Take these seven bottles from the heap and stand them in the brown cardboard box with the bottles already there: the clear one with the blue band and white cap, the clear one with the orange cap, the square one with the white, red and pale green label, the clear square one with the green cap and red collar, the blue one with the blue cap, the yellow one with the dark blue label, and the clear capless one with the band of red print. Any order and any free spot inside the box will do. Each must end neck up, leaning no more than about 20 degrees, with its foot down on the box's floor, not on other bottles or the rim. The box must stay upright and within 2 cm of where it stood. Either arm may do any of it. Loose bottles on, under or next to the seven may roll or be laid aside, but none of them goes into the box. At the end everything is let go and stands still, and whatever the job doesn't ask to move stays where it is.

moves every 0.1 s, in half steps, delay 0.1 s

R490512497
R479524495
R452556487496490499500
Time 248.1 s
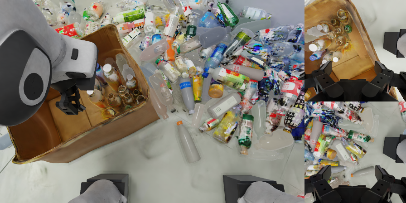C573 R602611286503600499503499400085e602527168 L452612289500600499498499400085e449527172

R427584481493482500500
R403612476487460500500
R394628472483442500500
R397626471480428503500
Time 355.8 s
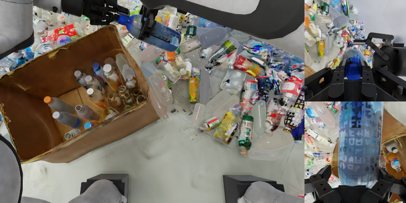C573 R491613346463593502494500400085e575534243 L479603347588547503547412498024e449525238

R585460493 L367484479494494528490
R608450488 L351484469491488543490
R633452479 L366480463490482554490
R643458464500494497500 L389472462494478558490
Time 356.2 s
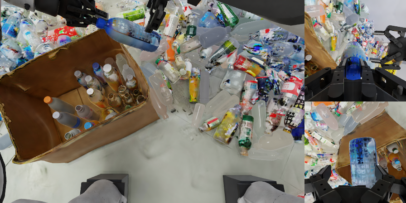C573 R499608350463593503493500400085e577532242 L461603343581559501559419504023e446524236

R642474453498492496500 L406470465498474560490
R636488447498492496500 L416474463500474560490
R618498445498492496500 L421480459502472558490
R603504444498494496500 L424484459503472560490
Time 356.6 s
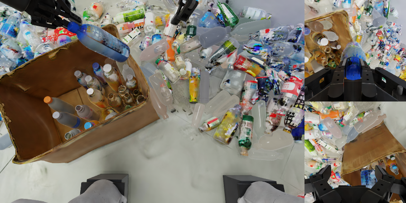C573 R518603351463593503493500400085e585528238 L443600337557582503581443516023e443521224

R579504447500494497500 L424490459506472559490
R562504449500494497500 L422492457507472558490
R541504451500492497500 L419502458510472557490
R528504456500492497500 L416510455512474558490
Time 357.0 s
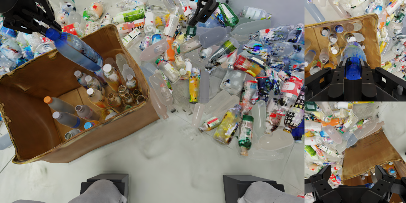C573 R528603349464593503492500400085e589526235 L429599330527596505592472529023e440520212

R518504459500494497500 L407538451514476552490
R516504462500494497500 L402562447514480545490
R516504462500494497500 L412602450514488528490
R516502462500494497500 L428630457514496515490
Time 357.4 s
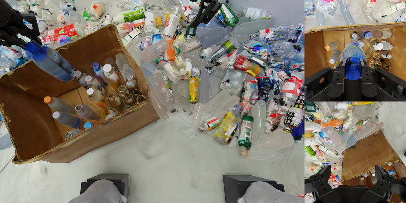C573 R529603348464593503493500400085e590525234 L413605323499600506592498540023e440519204

R515502466 L456654472514500505490
R511504471 L476668485513504502490
R507508480 L490676500512506501490
R503508490 L498682509509506502490
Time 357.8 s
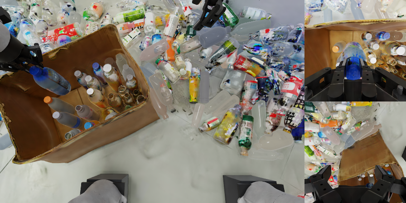C573 R531603344464593502495500400085e591524231 L404630315495600508590501543023e440520209

R500508500 L503682517509506502490
R500504507 L505684521510504500490
R498502509 L502676521509504502490
R498500509 L499670522508504503490
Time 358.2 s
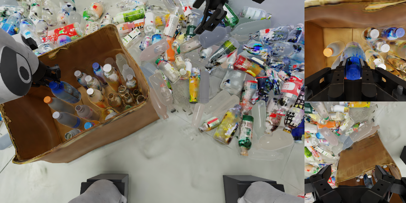C573 R531604343465594501496500400085e592523230 L405657315497600508590499543023e442522226

R497500508 L496642522506504505490
R496500509 L493618522508504506490
R496500509 L487582525508504506490
R496500509 L483554527510504507490
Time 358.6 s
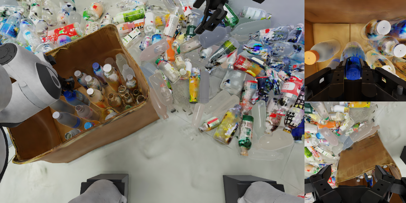C573 R531604343465594501496500400085e592523230 L407676314497600507591499542023e444528244

R496500509 L481536526511502506490
R497502508 L482526524511502506490
R497502508 L485514521511502506490
R498502506 L485510517508502506490
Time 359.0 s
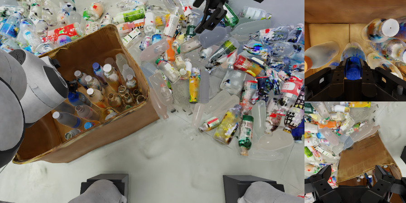C573 R531603343465594502496500400085e591523230 L406682315497600508591499542023e443532250

L488510516508502506490
L489510514507502508490
L489510514507502508490
L489510514507502508490
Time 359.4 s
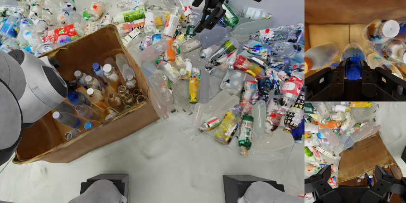C573 R531604344465594502496500400085e591524231 L406682316498600509591499541023e442532250

L489510514507502508490
L489510514507502508490
L489510514507502508490
L490510513507502508490
L490510513507502508490
L490510513507502508490
L490510513507502508490
L490510513507502508490
L490510513507502508490
L490510513507502508490
L490510513507502508490
L490510513507502508490
L490510513507502508490
L490510513507502508490
L492510511507502508490
L492510511507500508490
L490510510507500508490
L490510510507500508490
L490510510507500508490
L490506510507500508529
L490502510507500508529
L490502510507500508529
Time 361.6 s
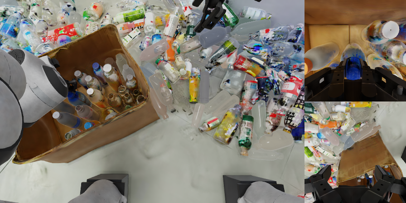C573 R531604344465594502496500400085e591524231 L406682316497600509591499541027e442532251

L490500513508500506521
L491496516508500506511
L491496516508500506500
L491478516508500506500
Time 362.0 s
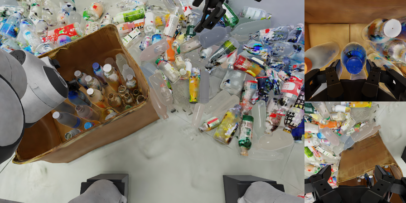C573 R531604344465594502495500400085e591524231 L406683316497600508591499541052e442532251

L491462516508500506500
L493422512508502506500
L496384509506500505500
L509342492506500502533
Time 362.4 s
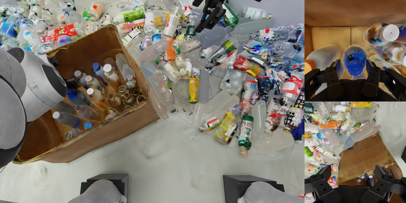C573 R531604344465594502495500400085e591524231 L404679317495599509591501541052e443531248

L522314474506500499533
L542306444505498496530
L558310418508498493521
L573322395503498490512
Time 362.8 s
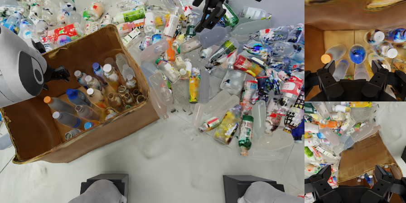C573 R531604344465594502496500400085e591524231 L404656316492599507591504541078e442522227

L582334382497500488500
L578354384494500488500
L570370395493502490500
L553402418496502495500
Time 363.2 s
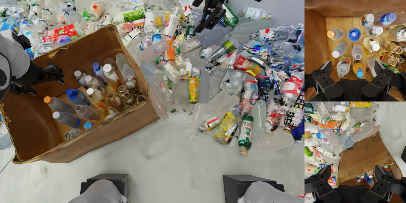C573 R531604344465594502496500400085e591524231 L413633302498600501591501542085e438521196

L540428435
L525462459
L516484475
L511498486
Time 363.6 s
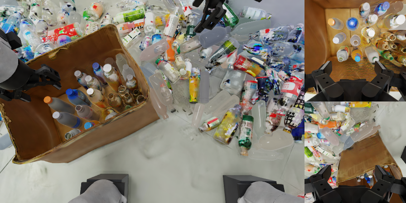C573 R531604344465594502496500400085e591524231 L418621293501600499591500541085e438524181

L507504490
L505504494
L505502494
L504500495
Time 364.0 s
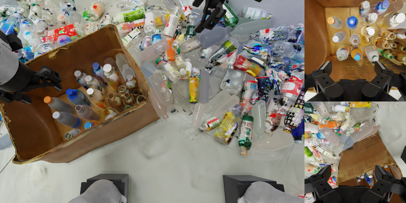C573 R531604344465594502496500400085e591524231 L419621292501600498591500541085e438524179

hold
hold
hold
L499500504
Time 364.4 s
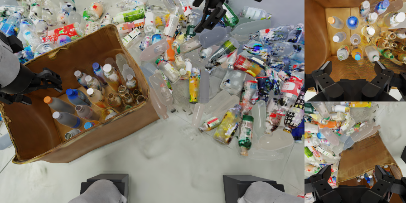C573 R531604344465594502496500400085e591524231 L419621291500600500591500541085e438525177

L499502504
L499502504
hold
hold
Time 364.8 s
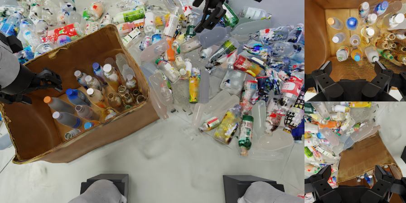C573 R531604344465594502496500400085e591524231 L419621292500600501591500541085e438525177

hold
hold
hold
hold
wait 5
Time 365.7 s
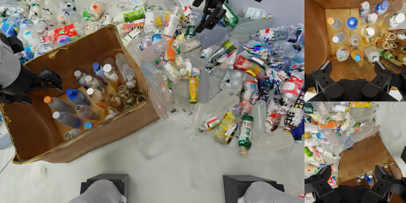C573 R531604344465594502496500400085e591524231 L419621292500600501591500541085e438525177

hold
hold
hold
hold
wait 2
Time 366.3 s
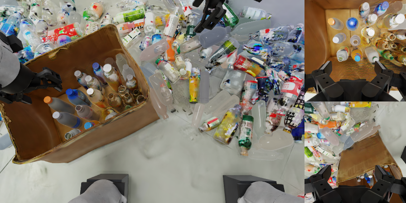C573 R531604344465594502496500400085e591524231 L419621292499600501591500541085e438525177

hold
hold
hold
hold
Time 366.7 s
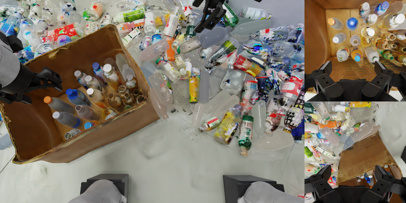C573 R531604344465594502495500400085e591524231 L419621292499600501591500541085e438525177

hold
hold
hold
hold
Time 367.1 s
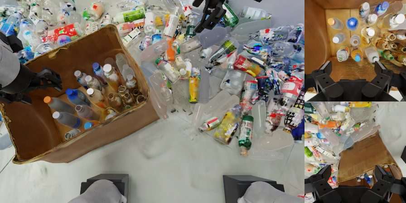C573 R531604344465594502495500400085e591524231 L419621292499600501591500541085e438525177

hold
hold
hold
hold
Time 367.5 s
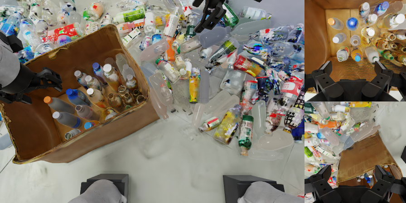C573 R531604344465594502495500400085e591524231 L419621292499600501591500541085e438525177

done
